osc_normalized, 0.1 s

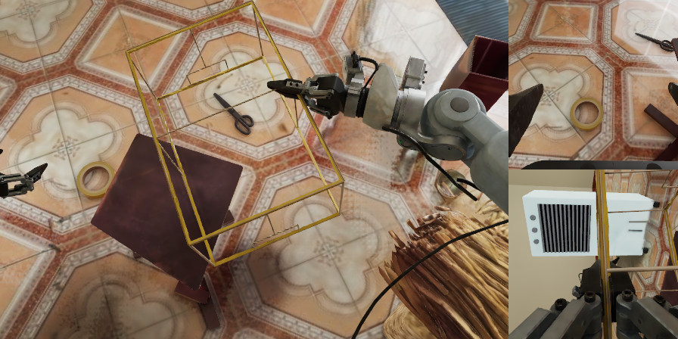R 558 -52 552, 38 92 -12, 3 -14 -99, 5. L 543 439 386, 75 -34 -57, -39 -92 3, 101. Camera 103 17 1198, 42 -3 -91, -8 -100 0

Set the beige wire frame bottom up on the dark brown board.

[-0.030, 0.071, -0.038, 0.045, 0.007, 0.002, 1.00, 0.000, 0.000, 0.000, 0.000, 0.000, 0.000, -1.00]
